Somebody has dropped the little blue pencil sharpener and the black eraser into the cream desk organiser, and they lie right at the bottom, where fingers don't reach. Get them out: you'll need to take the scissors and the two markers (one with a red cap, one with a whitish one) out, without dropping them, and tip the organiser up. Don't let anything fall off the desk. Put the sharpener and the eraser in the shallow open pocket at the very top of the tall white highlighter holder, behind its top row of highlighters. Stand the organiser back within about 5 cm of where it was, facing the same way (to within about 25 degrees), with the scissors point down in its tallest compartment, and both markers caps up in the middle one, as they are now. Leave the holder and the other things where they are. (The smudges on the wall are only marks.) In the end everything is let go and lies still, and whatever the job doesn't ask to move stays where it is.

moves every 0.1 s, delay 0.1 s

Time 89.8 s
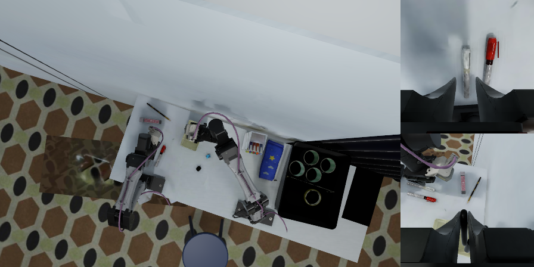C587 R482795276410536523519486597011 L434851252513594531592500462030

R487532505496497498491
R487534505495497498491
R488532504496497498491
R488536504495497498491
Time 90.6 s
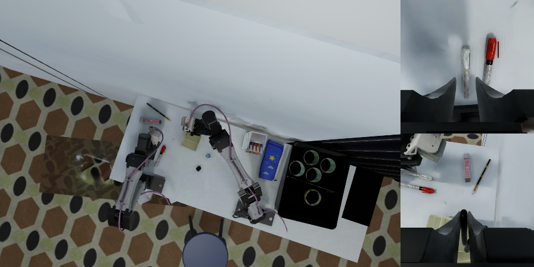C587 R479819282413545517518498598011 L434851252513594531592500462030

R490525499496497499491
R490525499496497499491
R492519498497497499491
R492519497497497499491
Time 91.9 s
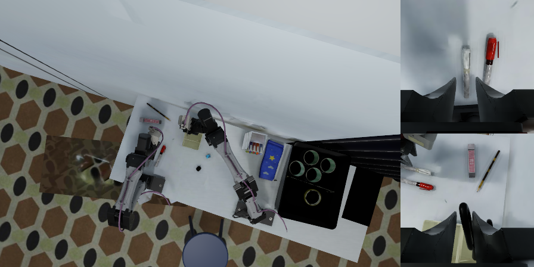C587 R476829282413548512515503599024 L434851252513594531592500462030

R503493499
R512482498
R520468498
R526462492502502501500
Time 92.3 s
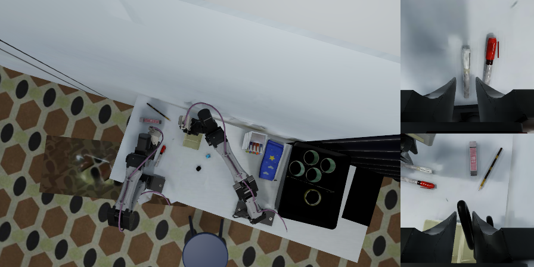C587 R476831280414549510515505599024 L434851252513594531592500462030

R530454492505505502500
R528459482505510501500
R525469473504515500500
R524481469502520498500
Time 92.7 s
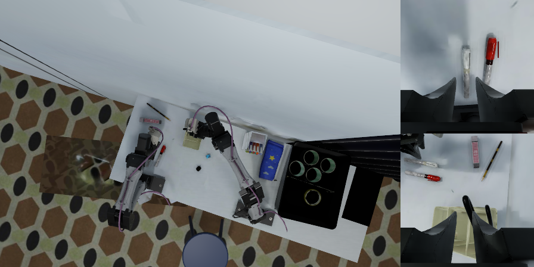C587 R486824274415549516521504598024 L434851252513594531592500462030

R524488468500524497500
R521492467499525497500
R522492468499526497500
R524496471499528497500
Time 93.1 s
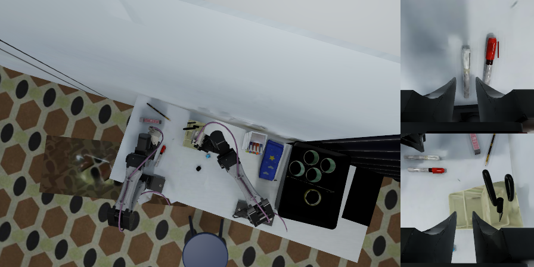C587 R493826261422553532540505591024 L434851252513594531592500462030

R525498473499529497500
R525505476499529497505
R525510480500529498505
R521507489501524499500
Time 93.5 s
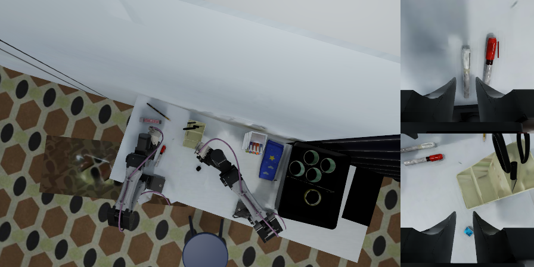C587 R499831249433558546560505580028 L434851252513594531592500462030

R520511492501523498506
R520514493502523499506
R520516490502523499500
R521518489502523499507
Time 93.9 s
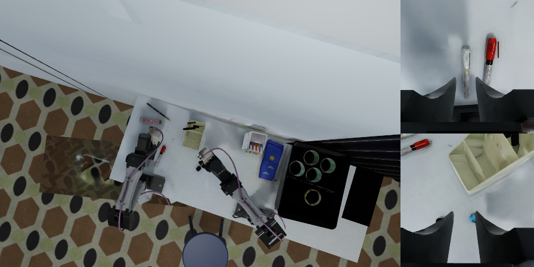C587 R504840242445562556573504568034 L434851252513594531592500462030

R520518491502524499507
R520517492502523499500
R516507498503519500500
R514503500504517501507
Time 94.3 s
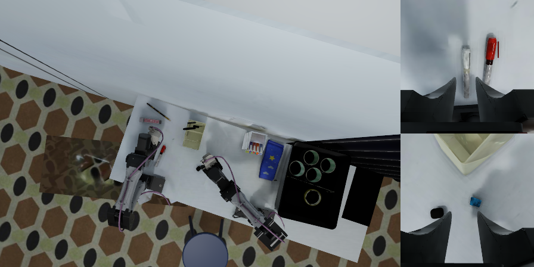C587 R509851237458566563584501555040 L434851252513594531592500462030

R511500501505515501507
R510502499504514501500
R509500501504513501500
R508499502504512501500
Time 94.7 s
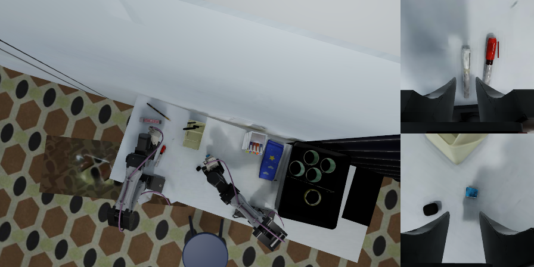C587 R511854235464565567588500547046 L434851252513594531592500462030

R507498502504510501500
R506499502503509501500
R506499502503509501500
R505500502503509501500
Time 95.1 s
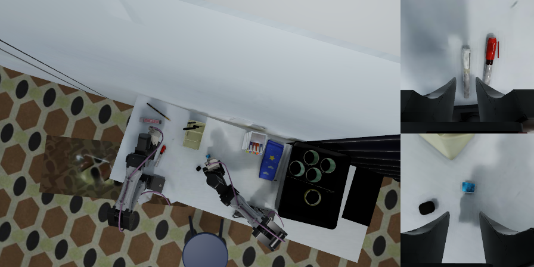C587 R513856233469565569591500541046 L434851252513594531592500462030

R505500502503508501500
R504499504503506500500
R504498505502505500500
R503497505502504500500
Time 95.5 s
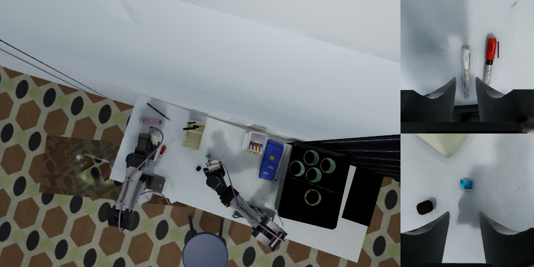C587 R514857233471565570592500538046 L434851252513594531592500462030

R502496505503504500500
R502496505503504500500
R502496505503504500500
R502497504502503500500
R501498502
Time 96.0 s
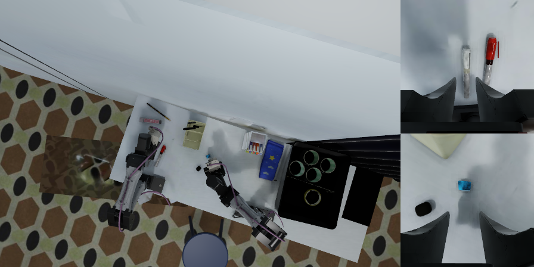C587 R514857233472564572593499536046 L434851252513594531592500462030

R500498501
R499498501
hold
hold
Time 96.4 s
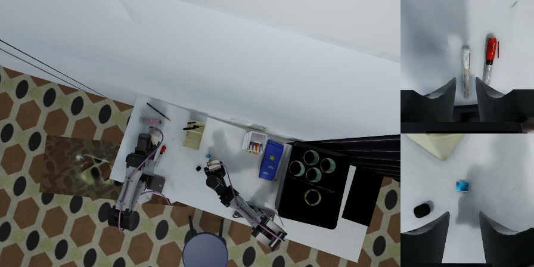C587 R515856234474563573594499535046 L434851252513594531592500462030

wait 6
R495504507500501500500 L501507502493500503500
R491508514 L501513504486500505500
R490511519500502500500 L501516507482500508500
R489508521501503501500 L503512512483500508500
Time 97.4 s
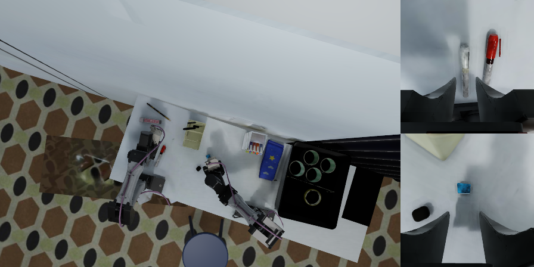C587 R513860236474564572594498535046 L434856250509599515592498461030

R491505520 L503509515485499509500
R494504519 L502511514484499509500
R496503517 L501513512485499509500
R496503516 L501514511486499509500
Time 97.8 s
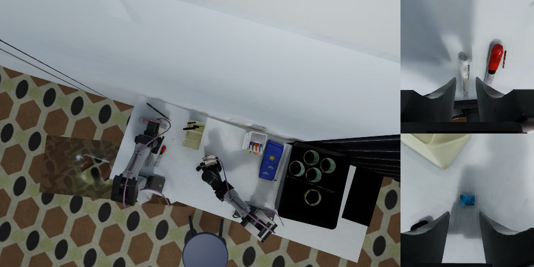C587 R510863240475564573594498533046 L435862253501600495592497460030

R496503515 L500517508491499507500
R496503515 L500520506496499505500
R497501512 L499513504499499503500
R499501507 L499507502
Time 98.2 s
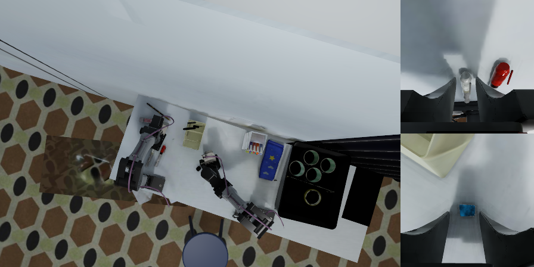C587 R509864243476563574595499532046 L436867254496599487592498460030

R500501504499499500495 L498505500499499502495
R500501504499499500495 L498505500499499502495
R500501504499499500493 L499505500499499502493
R500501504499499499493 L499505499499499502493
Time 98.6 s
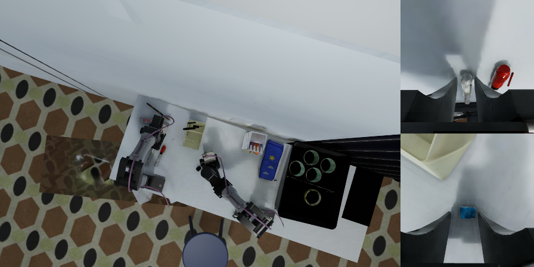C587 R509864244476563574595500532041 L436867255496599487592499461025

R500501503500499499493 L499505499499499502493
R500501501500499499493 L499505499499499502493
R501501500500499499493 L498505499499500502493
R501501500500500500493 L498505499499500502493
